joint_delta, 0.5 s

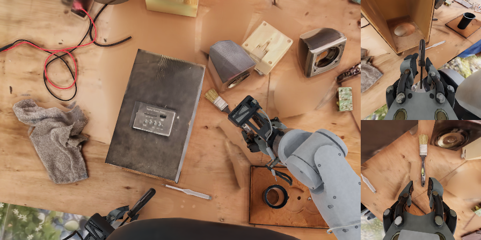R joints -70 -51 54 -104 -54 -16 58, 388 -127 79, 31 43 -85, 81 -58 1, 37. L joints 146 -68 -75 -112 97 -3 23, 136 128 94, 78 -49 -38, -53 -85 1, 17. Camera 207 21 1054, 17 3 -98, 16 -99 0

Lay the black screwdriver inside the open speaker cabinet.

R509472496528485522495501 L499500495501499501502483
